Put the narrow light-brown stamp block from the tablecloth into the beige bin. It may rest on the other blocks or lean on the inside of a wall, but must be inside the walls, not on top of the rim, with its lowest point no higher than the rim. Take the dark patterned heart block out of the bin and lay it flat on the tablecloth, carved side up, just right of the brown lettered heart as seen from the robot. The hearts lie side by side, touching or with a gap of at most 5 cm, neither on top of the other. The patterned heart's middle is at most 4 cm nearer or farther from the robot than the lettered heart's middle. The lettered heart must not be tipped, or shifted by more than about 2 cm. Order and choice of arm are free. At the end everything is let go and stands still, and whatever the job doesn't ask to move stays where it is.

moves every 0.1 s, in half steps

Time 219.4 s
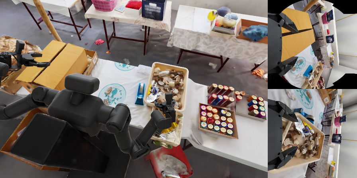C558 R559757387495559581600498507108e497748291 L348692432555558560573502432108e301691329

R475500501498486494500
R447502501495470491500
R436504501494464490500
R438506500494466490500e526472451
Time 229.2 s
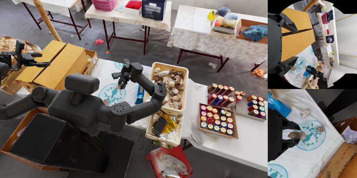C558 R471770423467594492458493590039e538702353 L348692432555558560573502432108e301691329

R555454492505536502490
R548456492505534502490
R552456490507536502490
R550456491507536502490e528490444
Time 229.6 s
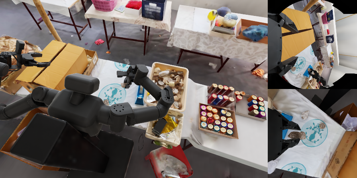C558 R482762422466594505484489598039e546698341 L348692432555558560573502432108e301691329

R552456490504534500490e522492446
R550458491505534502490
R551456493507536502490
R552456490506536500490
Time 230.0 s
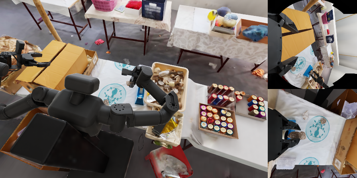C558 R494754420469593517510485598039e550696331 L348692432555558560573502432108e301691329

R550456491506536500490
R528472495504520500490
R506488498
R495498498
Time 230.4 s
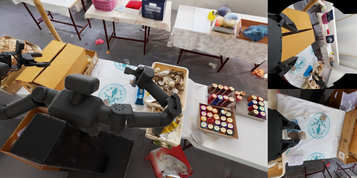C558 R499750419471593523522483596039e552693327 L348692432555558560573502432108e301691329

R496496500
R496496500
R496496501
R496496501
R496496500
R496496500
R496496501
R496496501
R494496500
R494496500
R496496500
R496496500
R494496502
R494496502
R496496500
R496496500
R496496501
R496496501
R496496500
R496496500
R496496501
R496496500
R498496507e499502503
R511494524503502501490e498504507
R529490547507508502490e496510512
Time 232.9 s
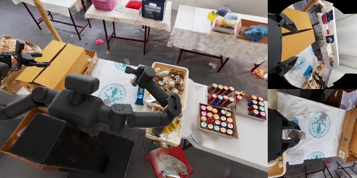C558 R502749422472593525524482595039e551694328 L348692432555558560573502432108e301691329

R547488565509512501490e494516517
R563490579511514500490e490520523
R576494584511516500490e489524526
R589502581509520501490e485528527
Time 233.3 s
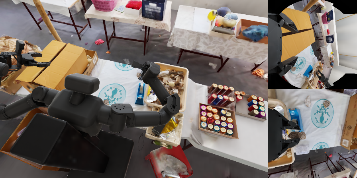C558 R517748438476591535534474590039e549698332 L348692432555558560573502432108e301691329

R602512576507522502490e483532528
R611524564505524502490e480534527
R613538548501524502490e479536528
R610554530497524503490e476538527
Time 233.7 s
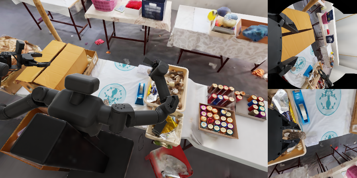C558 R541754450484590541548471583039e545705337 L348692432555558560573502432108e301691329

R604568513495524504490e475538525
R597580495491522504490e476536520
R580588480487520505490e476532520
R564590471488518507490e477530518
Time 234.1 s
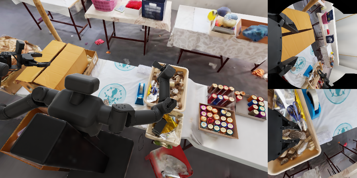C558 R562771448489592537561477576039e540712341 L348692432555558560573502432108e301691329

R546584465488516507490e479526512
R531574464488512507490e481522512
R516554475490508506490e485516510
R505532485495504504490e492508507
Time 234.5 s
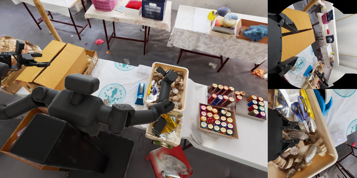C558 R569785441489595530567485572039e537716343 L348692432555558560573502432108e301691329

R497510499e496504501
R497500503
R496496506
R493496505
R493496505
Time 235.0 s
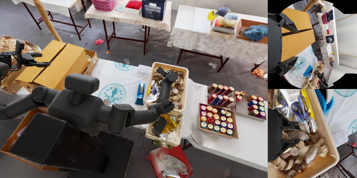C558 R569786441488595530567486572039e537716343 L348692432555558560573502432108e301691329

R495496504
R497496503
R497498503
R497498503
R497498503
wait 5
R500504500
R500508500
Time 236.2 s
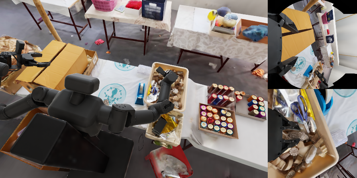C558 R568786441488595530568486572039e537716343 L348692432555558560573502432108e301691329

R498510501
R498510501
R500512500
R500514500
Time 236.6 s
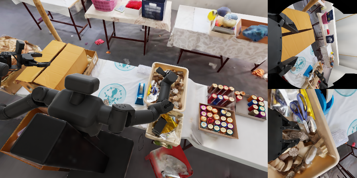C558 R568788441488595530568486572039e536716344 L348692432555558560573502432108e301691329

R499514498
R500512500
R500512500
R497512499
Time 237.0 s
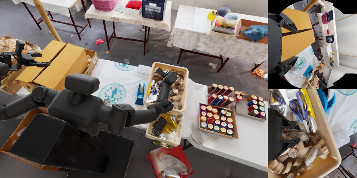C558 R568790441488595530568486572039e536717344 L348692432555558560573502432108e301691329

R500510500
R500512500
R500500500
R500500500
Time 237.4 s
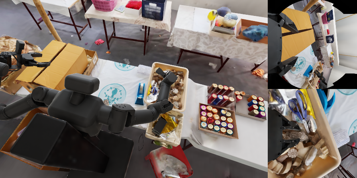C558 R568790442488595530568486572039e536717345 L348692432555558560573502432108e301691329

hold
hold
R502502499500500500515
R502502499500500500515
R500502500500500500513
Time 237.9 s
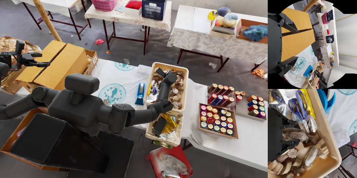C558 R568790442488595530568486572049e536717345 L348692432555558560573502432108e301691329

R500500500500500500506
hold
hold
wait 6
R496474506500492494500
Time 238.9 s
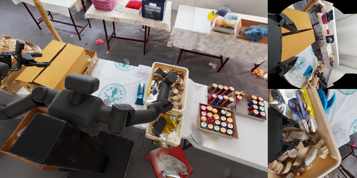C558 R568789442488595530567486573052e536716345 L348692432555558560573502432108e301691329

R492448514499486487500
R491452527498480479500
R491468533499476475500
R486476536498474473494
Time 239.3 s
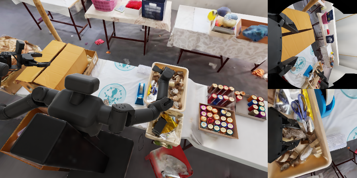C558 R566782446498596527553479582053e536714347 L348692432555558560573502432108e301691329

R484478536498474473494
R483476539497472475493
R484476536497472475495
R488476537498474473495
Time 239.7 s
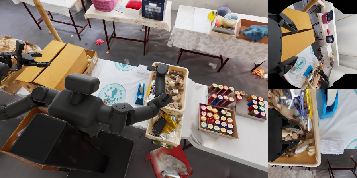C558 R563778453511596524531473591045e535712351 L348692432555558560573502432108e301691329

R486478536498474473500
R483478534499476477495
R488480530499480481500
R492484524500484483500
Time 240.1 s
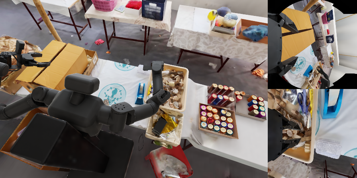C558 R561775458521595525514472595041e534710354 L348692432555558560573502432108e301691329

R496488517501490491500
R497490514500492494500
R498488516501492491500
R495490515501492491500
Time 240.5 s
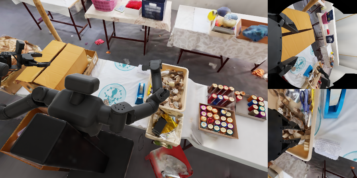C558 R560774460526593525505472596040e533709356 L348692432555558560573502432108e301691329

R496492512502492493500
R497490514502492493500
R497490514502492493500
R497490514502492493500
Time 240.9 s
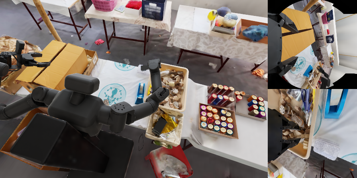C558 R559773462529592527498473596040e532708357 L348692432555558560573502432108e301691329

R499494509500496496500
R500496506
R501496504
R501496504
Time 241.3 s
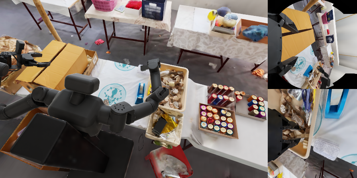C558 R559772463530592527497473596040e532708358 L348692432555558560573502432108e301691329

R501496504
R501496504
R501496504
R501496504
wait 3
R501504502
R501508502
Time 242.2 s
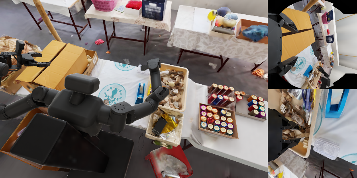C558 R559772463530591527497472596040e532708358 L348692432555558560573502432108e301691329

R503510501
R503510503
R503510503
R501508504
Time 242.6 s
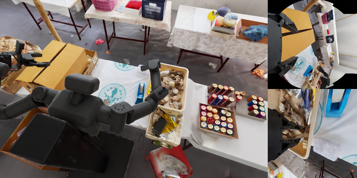C558 R559774464530591527497472596040e531708359 L348692432555558560573502432108e301691329

R503508503
R503510503
R503510503
R501508502
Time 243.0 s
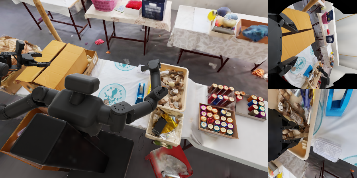C558 R560776464530591527497472596040e530708360 L348692432555558560573502432108e301691329

R501508502
R503508503
R503510503
R503508503
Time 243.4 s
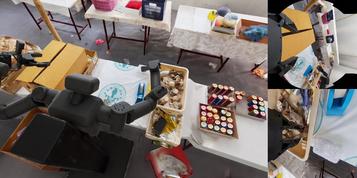C558 R560778465530591527497472596040e529708361 L348692432555558560573502432108e301691329

R501510504
R503508503
R503506501
R503506501
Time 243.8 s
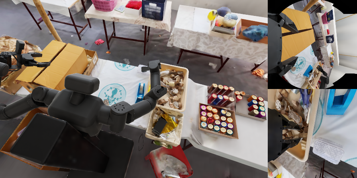C558 R561780465530591527497472596040e528708362 L348692432555558560573502432108e301691329

R501508504
R503508503
R503508503
R503508503
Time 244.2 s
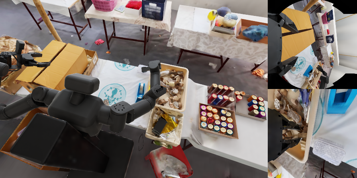C558 R562781466530591527497472596040e527708363 L348692432555558560573502432108e301691329

R503510503
R503510501
R501510502
R501508504
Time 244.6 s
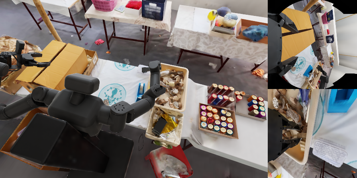C558 R562783467530591527497472596040e526708364 L348692432555558560573502432108e301691329

R501508504
R501510504
R501508502
R498504501500500500460
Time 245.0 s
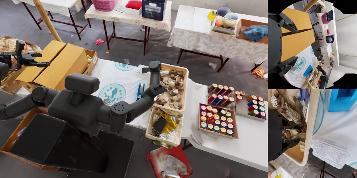C558 R563785467530591527497472596034e524708366 L348692432555558560573502432108e301691329

R496502501500500500460
R498502501500500500472
R498500501500500500478
R497500499500500500478
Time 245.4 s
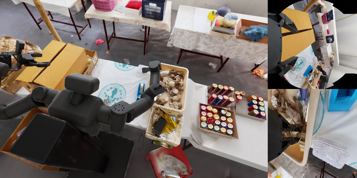C558 R563785467530591527497472596023e524708366 L348692432555558560573502432108e301691329

R497502499500500500478
hold
hold
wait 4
R502476493
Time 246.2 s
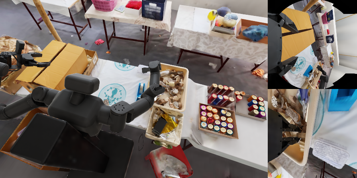C558 R563785467531591527497472596023e524708366 L348692432555558560573502432108e301691329

R503452486
R506430483
R509420479
R494412479504498500490
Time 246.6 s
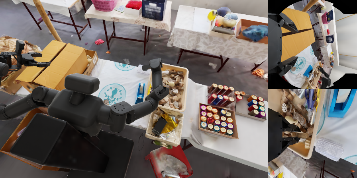C558 R562770463530592527496473596023e533707358 L348692432555558560573502432108e301691329

R479412478506496500490
R453424479513494499490
R433438483515494501490
R424448480513492501490
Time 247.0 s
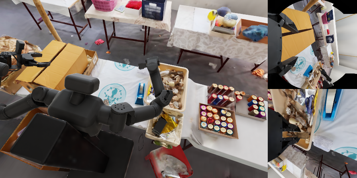C558 R551756459528589536493465593023e539707349 L348692432555558560573502432108e301691329

R424444480515492501490
R426442481515492501490
R424444482516492502490
R460466490509496501490
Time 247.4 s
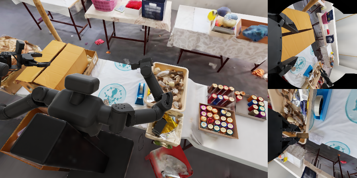C558 R535745456524585546488455589023e541709343 L348692432555558560573502432108e301691329

R492490495
R508498499
R506498500
R506498500
R506498500
R506498500
R506498500
R506498500
R504498500
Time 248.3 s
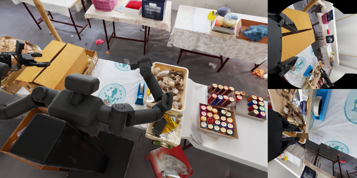C558 R535745455525585546488455589023e542709342 L348692432555558560573502432108e301691329

hold
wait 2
R475506486506498500490
R450512470511494502490
R435524461511490502490
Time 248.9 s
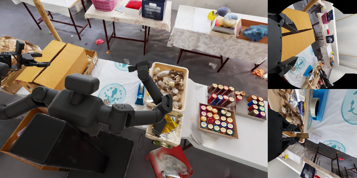C558 R529745452523582552486450586023e542711338 L348692432555558560573502432108e301691329

R440522461511492500490
R437524460511492502490
R437524460511492502490
R437526458509492501490
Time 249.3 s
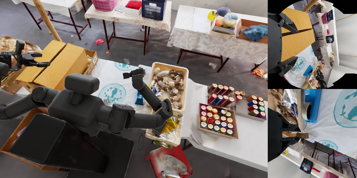C558 R518748445521577560482442580023e543715330 L348692432555558560573502432108e301691329

R435526459510492503490
R435524459510492503490
R437526458510492503490
R435526459511492502490
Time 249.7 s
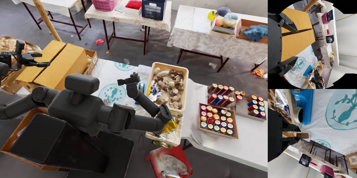C558 R507751439517572567480436574023e542719324 L348692432555558560573502432108e301691329

R437526458510492503490
R434528457508492503490
R436526456510492503490
R433530455510492503490
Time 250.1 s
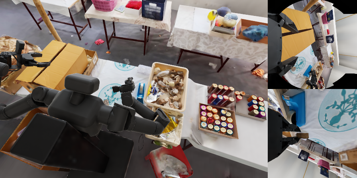C558 R494755430514565575476429566023e539724318 L348692432555558560573502432108e301691329

R437532454508492503490
R436534452508492503490
R441532452508494503490
R442538450506494504490
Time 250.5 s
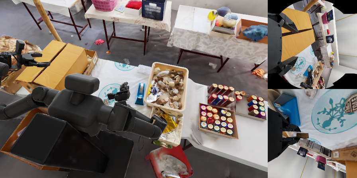C558 R483759422510558581474423559023e535729311 L348692432555558560573502432108e301691329

R444538449508492503490
R447540447507492502490
R451544446505494502490
R453546445505496502490
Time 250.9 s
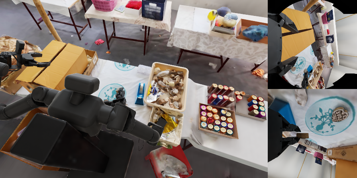C558 R474766413506552585472419552023e531732303 L348692432555558560573502432108e301691329

R456546446505496502490
R456546446503494503490
R457546446503494503490
R461542451505496502490
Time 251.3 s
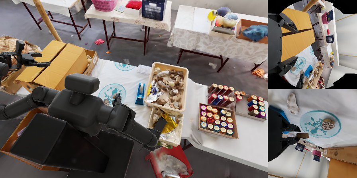C558 R466773403503548588471416546023e526735296 L348692432555558560573502432108e301691329

R474530465
R481530479
R487530488503498501490
R486532486
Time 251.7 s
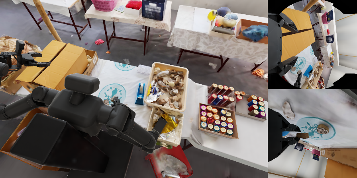C558 R463779399502546589471415544023e524736294 L348692432555558560573502432108e301691329

R489526487
R489520489
R493516492501500502490
R493514492
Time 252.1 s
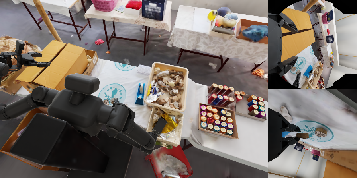C558 R462783398501546589471415544023e522737293 L348692432555558560573502432108e301691329

R493512494
R493512494501498502490
R493510494
R493512494
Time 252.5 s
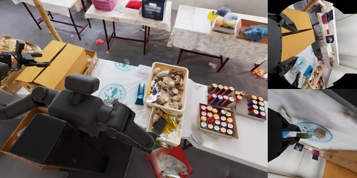C558 R461785397501545589471415543023e522737293 L348692432555558560573502432108e301691329

R494510496
R494504496
R497500497
R497500497
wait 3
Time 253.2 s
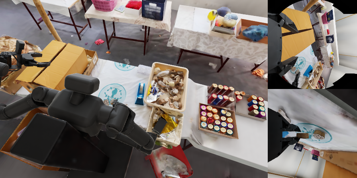C558 R461786397500545589471415544023e521738292 L348692432555558560573502432108e301691329

hold
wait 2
R500504500
R500508500
R500512500
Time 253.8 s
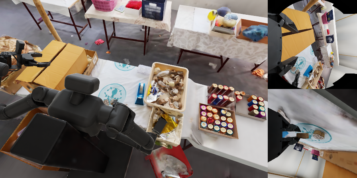C558 R461787397500545589471415543023e521738292 L348692432555558560573502432108e301691329

R500512500
R500508500
R500508500
R500510500
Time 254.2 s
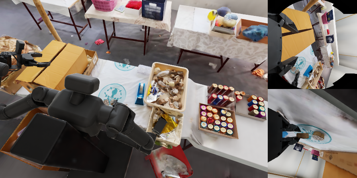C558 R461788397500545589471415543023e520738292 L348692432555558560573502432108e301691329

R500512500
R500512500
R500508500
R502508499
